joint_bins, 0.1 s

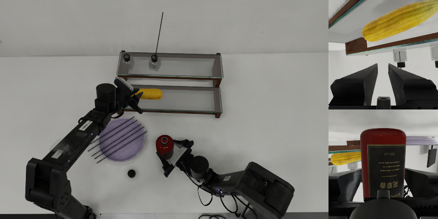R joints 51 98 21 67 2 -1, 265 7 66, 64 74 -19, -76 65 0, 69. L joints -15 98 68 2 22 17, 469 107 161, 69 -57 -44, 67 74 9, 18. Camera -10 -7 906, 47 1 -88, -1 -100 -2

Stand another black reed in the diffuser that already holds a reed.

128 128 128 128 128 128 82 128 123 127 106 126 138 48
